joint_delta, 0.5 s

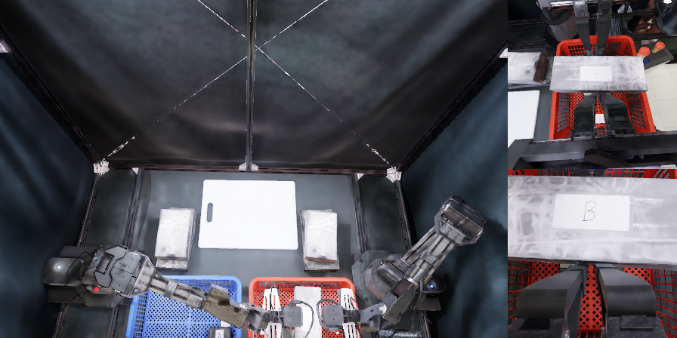R joints 49 -31 52 -33 49 67, -135 -232 155, -2 54 -84, 100 1 -2, 0. L joints -16 28 -14 22 36 -32, -137 -136 157, 1 -69 -73, -100 -2 1, 0. Camera -211 -1 1255, 46 -2 -89, 1 -100 3

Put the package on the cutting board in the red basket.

R484552577417368574500 L494545519561458416501
